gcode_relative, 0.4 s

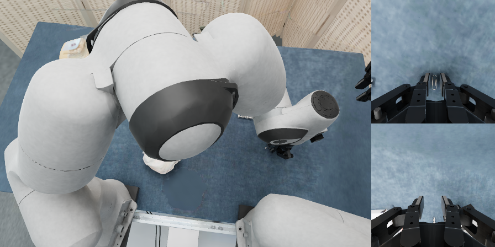R 373 -410 269, -1 1 -100, -100 3 1, 30. L 271 -263 20, 0 1 -100, -91 -42 0, 18. Camera -1 -1 815, 36 6 -93, 16 -99 0

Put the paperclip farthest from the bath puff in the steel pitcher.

T1 G91 G1 X0.0 Y0.0 Z0.0 A0.0 B0.0 C0.0 S30.0
T2 G91 G1 X-0.1 Y0.6 Z-0.1 A0.2 B0.0 C0.0 S0.0
